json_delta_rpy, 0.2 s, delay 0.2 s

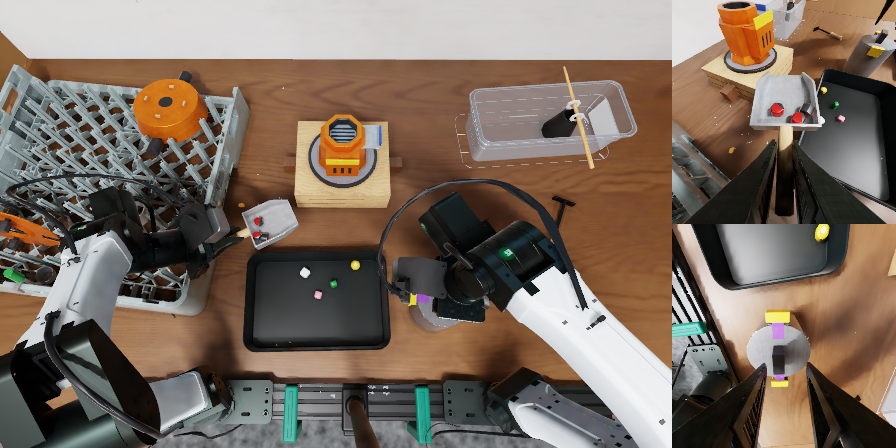R 175 -141 139, 3 1 -100, 99 -12 3, 39. L 274 217 121, 35 -76 -55, -91 -42 0, 14. Camera 64 35 789, 33 1 -94, 1 -100 0

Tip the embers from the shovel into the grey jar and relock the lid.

{"right": {"position": {"x": -0.1, "y": 0.1, "z": -5.3}, "rotation": {"roll": 0.0, "pitch": 0.0, "yaw": -0.2}, "grip": 0.44}, "left": {"grip": 0.00}}
